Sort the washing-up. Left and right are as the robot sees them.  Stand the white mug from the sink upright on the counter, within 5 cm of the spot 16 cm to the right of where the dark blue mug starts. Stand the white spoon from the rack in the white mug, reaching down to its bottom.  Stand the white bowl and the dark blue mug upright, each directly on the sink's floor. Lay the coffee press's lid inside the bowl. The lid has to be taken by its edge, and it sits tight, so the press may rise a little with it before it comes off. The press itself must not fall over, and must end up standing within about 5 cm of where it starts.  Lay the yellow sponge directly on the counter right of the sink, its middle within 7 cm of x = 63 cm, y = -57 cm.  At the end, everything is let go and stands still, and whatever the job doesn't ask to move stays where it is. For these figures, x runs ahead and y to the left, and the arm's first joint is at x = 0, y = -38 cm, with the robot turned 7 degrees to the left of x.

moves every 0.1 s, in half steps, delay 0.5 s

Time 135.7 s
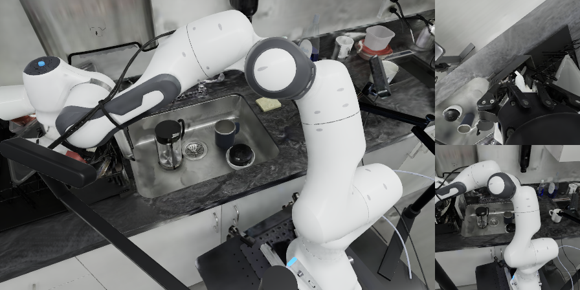C549 R400672376490599496403491524044e527585376

R506498500
R506498501
R504498501
R504496501
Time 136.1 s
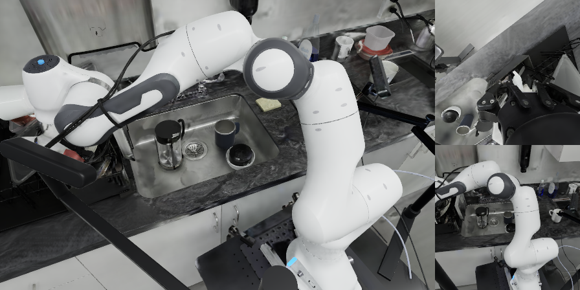C549 R399672376489599496403491524044e526585377

R504496501
R504496501
R504496501
R504496501
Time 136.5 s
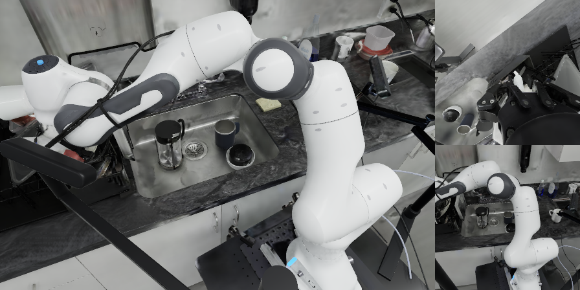C549 R400672376490599496403491524044e526585376

R504496501
R504496501
R504498501
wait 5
R502502499500500500460
R502502499500500500460
R502502499500500500460
R502502499500500500474
R502502499500500500475
